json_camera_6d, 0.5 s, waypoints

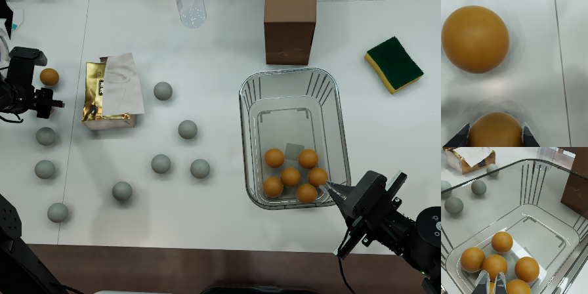R 186 70 703, -66 -49 57, 66 -74 12, 6. L -381 -93 907, 14 -1 99, 98 17 -14, 33. Camera 845, -8 -26 -96
{"right": {"position": [0.186, 0.070, 0.703], "rotation": [-0.366, -0.452, -0.813, 0.657, -0.744, 0.118], "gripper": 0.006}, "left": {"position": [-0.381, -0.093, 0.907], "rotation": [0.163, -0.986, -0.033, 0.977, 0.166, -0.137], "gripper": 0.033}}

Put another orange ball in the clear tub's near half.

{"right": {"position": [0.193, 0.080, 0.720], "rotation": [-0.395, -0.510, -0.764, 0.674, -0.726, 0.136], "gripper": 0.006}, "left": {"position": [-0.372, -0.094, 0.886], "rotation": [0.213, -0.977, -0.021, 0.963, 0.214, -0.164], "gripper": 0.022}}
